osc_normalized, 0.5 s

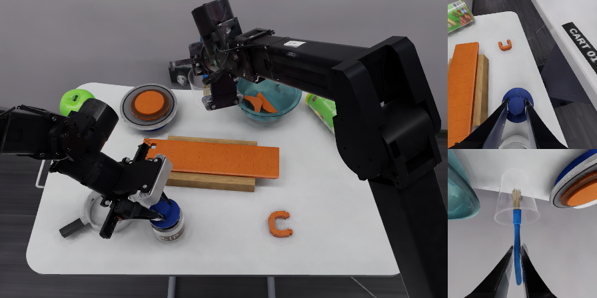R 546 17 141, 68 27 -68, -30 95 7, 12. L 229 88 94, -19 -69 -70, -97 26 1, 25. Camera -33 -27 708, 53 1 -85, 0 -100 -1

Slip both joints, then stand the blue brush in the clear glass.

[-0.001, -0.002, -0.083, 0.000, 0.000, 0.000, 1.00, 0.001, -0.002, -0.007, 0.000, 0.000, -0.002, 1.00]
